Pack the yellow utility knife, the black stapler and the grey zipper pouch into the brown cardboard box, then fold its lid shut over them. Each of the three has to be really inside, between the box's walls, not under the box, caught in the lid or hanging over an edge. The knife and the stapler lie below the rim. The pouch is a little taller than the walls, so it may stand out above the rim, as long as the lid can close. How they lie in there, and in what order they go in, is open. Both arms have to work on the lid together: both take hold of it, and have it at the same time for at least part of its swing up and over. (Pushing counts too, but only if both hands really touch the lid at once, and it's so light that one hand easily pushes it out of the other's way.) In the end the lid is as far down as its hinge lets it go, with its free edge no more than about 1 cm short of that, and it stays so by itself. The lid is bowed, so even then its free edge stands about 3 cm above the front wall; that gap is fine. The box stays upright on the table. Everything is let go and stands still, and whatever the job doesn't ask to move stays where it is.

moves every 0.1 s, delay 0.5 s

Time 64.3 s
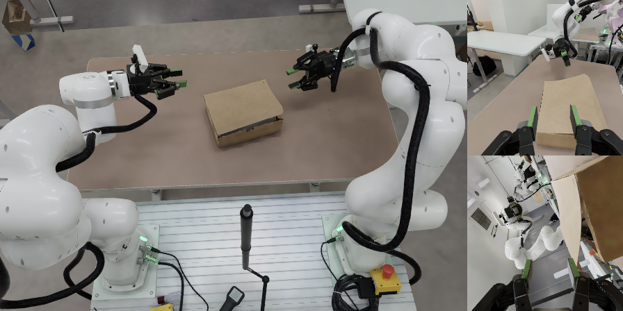C564 R545740439407507464520591465050e612661371 L461719429592526530533490406049e401648302

hold
hold
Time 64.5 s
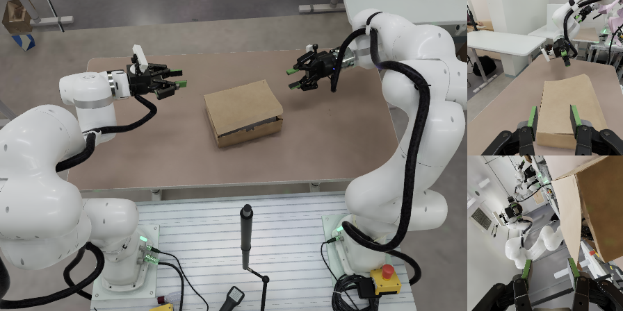C564 R545740439407507464520591465050e612661371 L461719429592526530533490406049e401648302

hold
hold
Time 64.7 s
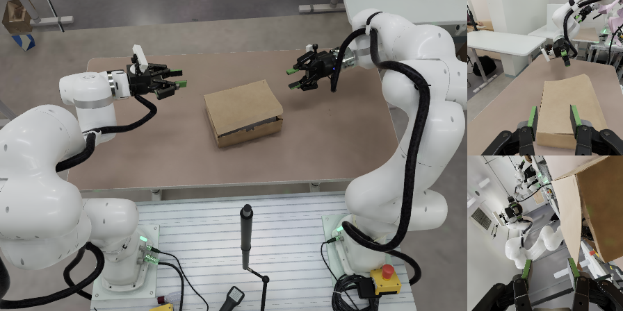C564 R545740439407507464520591465050e612661371 L461719429592526530533490406049e401648302

hold
hold
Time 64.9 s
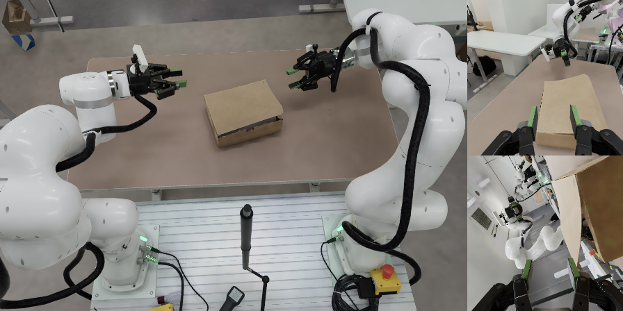C564 R545740439407507464520591465050e612661371 L461719429592526530533490406049e401648302

hold
hold
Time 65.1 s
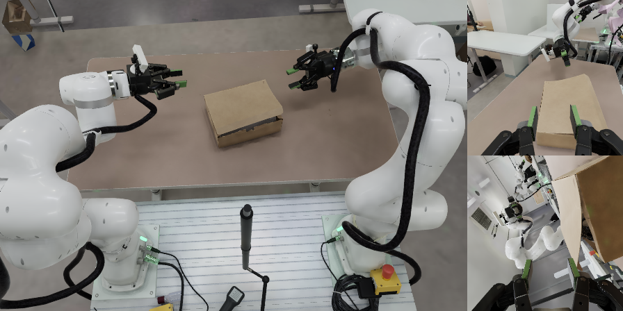C564 R545740439407507464520591465050e612661371 L461719429592526530533490406049e401648302

hold
hold
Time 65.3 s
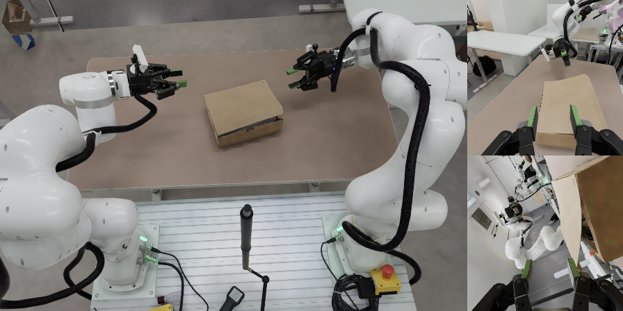C564 R545740439407507464520591465050e612661371 L461719429592526530533490406049e401648302

done
